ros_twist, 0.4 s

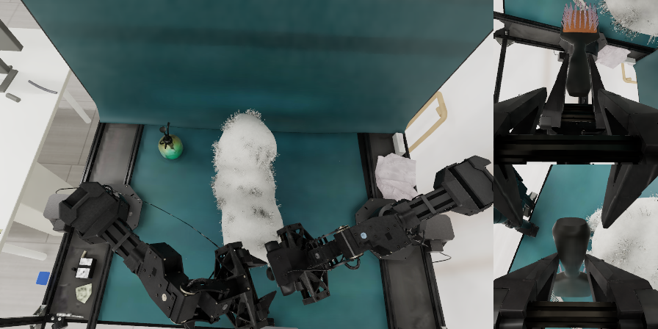R -185 -76 317, -17 47 -87, 93 37 2, 22. L -206 -38 371, 25 -63 -74, 93 37 0, 48. Camera -256 8 1010, 43 1 -90, 5 -100 2

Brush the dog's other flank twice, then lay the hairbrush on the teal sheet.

right_twist: {linear: {x: 0.000, y: 0.000, z: 0.000}, angular: {x: 0.00, y: 0.00, z: 0.00}}
right_gripper: {position: 0.000}
left_twist: {linear: {x: 0.008, y: -0.019, z: -0.020}, angular: {x: -0.01, y: -0.01, z: 0.00}}
left_gripper: {position: 0.044}
